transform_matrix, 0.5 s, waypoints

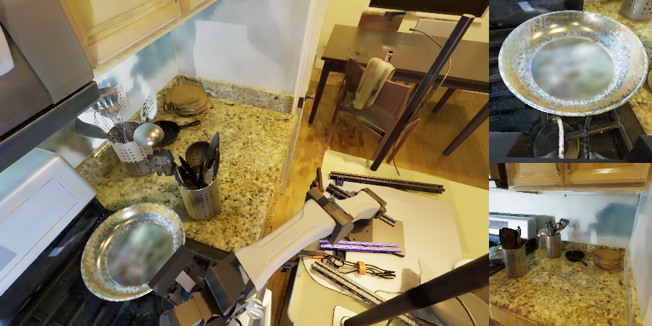R 431 393 69, 78 -22 -59, -26 -97 2, 36. Camera 242 491 704, 22 -63 -75, -94 -33 0
matrix: 0.573 -0.256 0.778 0.431 -0.137 -0.966 -0.217 0.393 0.808 0.018 -0.589 0.069; gripper: 0.036

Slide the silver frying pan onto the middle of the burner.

matrix: 0.515 -0.018 0.857 0.416 -0.001 -1.000 -0.020 0.364 0.857 0.010 -0.515 0.102; gripper: 0.000
